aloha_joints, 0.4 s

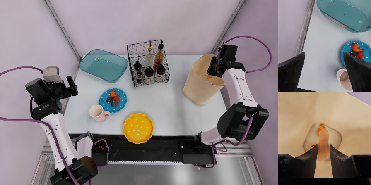R joints -12 88 79 -37 7 4, 394 -404 216, 67 -26 -70, -35 -94 2, 25. L joints 33 49 56 -37 21 11, 255 408 274, 89 14 -43, 16 -99 0, 85. Camera -124 8 849, 51 3 -86, 1 -100 -3
[0.584, 0.855, 0.980, -0.637, 0.371, 0.196, 1.00, -0.211, 1.535, 1.385, -0.640, 0.128, 0.076, 0.29]

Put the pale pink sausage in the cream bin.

[0.584, 0.855, 0.980, -0.637, 0.371, 0.196, 1.00, -0.214, 1.583, 1.315, -0.490, 0.086, 0.067, 0.00]
